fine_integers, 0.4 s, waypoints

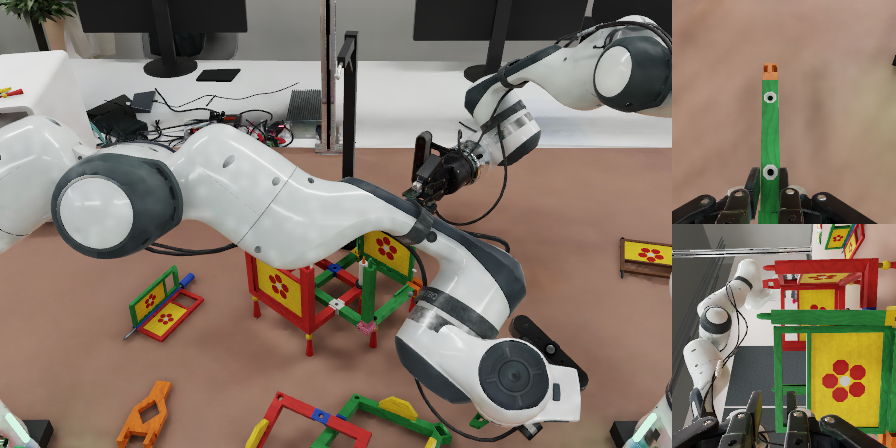R 424 -151 198, -74 67 2, -1 1 -100, 21. L 66 -262 62, 54 -24 -81, -72 -63 -29, 16. Camera -502 0 817, 81 -1 -59, 0 -100 1
42402,-15085,19801,-14564,-6418,6536,2063,6634,-26237,6153,-26414,13365,-9589,1551

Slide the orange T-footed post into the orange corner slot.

42378,-15090,19827,-14581,-6425,6553,1999,9086,-22708,12985,-30331,9387,-5130,29
